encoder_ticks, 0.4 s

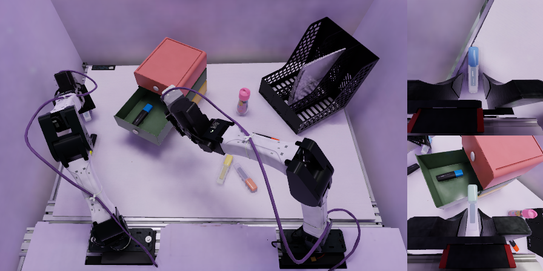R joints 56 111 91 -10 23 0, 355 117 189, 76 45 -47, 59 -78 21, 25. L joints 24 133 98 -16 -3 -4, 511 540 21, 56 31 -77, 49 -87 0, 50. Camera -171 25 972, 50 2 -86, 1 -100 -1
2689,3312,3078,1935,2305,2043,25,2316,3557,3163,1870,2013,1999,50

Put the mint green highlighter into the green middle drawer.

2673,3598,3465,1901,2211,1945,0,2316,3554,3163,1874,2019,2001,50
